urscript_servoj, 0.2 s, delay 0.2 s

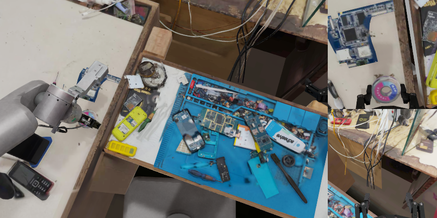R joints -4 15 23 -116 -12 55 51, 459 -336 157, 79 21 -58, 27 -96 1, 70. L joints -86 68 115 -105 -101 55 18, 360 309 21, 11 -6 -99, -47 -88 0, 57. Camera 155 71 985, 25 1 -97, 4 -100 0
servoj([-0.0764, 0.2608, 0.4008, -2.0310, -0.2069, 0.9537, 0.8818]) # right
rq_move(0) # right
servoj([-1.5070, 1.1948, 1.9995, -1.8309, -1.7643, 0.9542, 0.3092]) # left
rq_move(49) # left

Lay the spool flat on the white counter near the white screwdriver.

servoj([-1.4925, 1.1839, 2.0060, -1.8165, -1.7499, 0.9374, 0.2990]) # left
rq_move(1) # left
